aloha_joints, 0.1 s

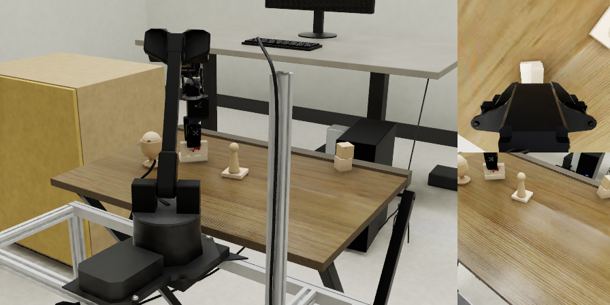R joints 32 35 -19 -3 72 80, 366 224 51, 1 1 -100, -73 -68 -1, 38. Camera -605 -507 449, 79 52 -33, 55 -84 0
[0.552, 0.614, -0.335, -0.061, 1.254, 1.390, 0.72]

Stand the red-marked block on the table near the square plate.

[0.547, 0.615, -0.325, -0.076, 1.250, 1.394, 0.72]
